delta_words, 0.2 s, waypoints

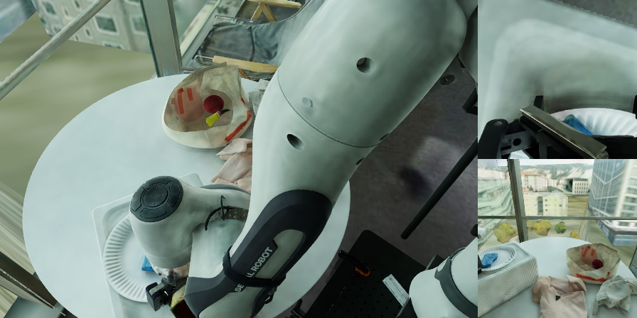R -103 704 227, 0 100 -1, -76 -1 -65, 87. Camera 862, 0 78 63, 100 0 0

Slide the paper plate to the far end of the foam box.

R left 8 away 19 tipaway 1 ccw 7
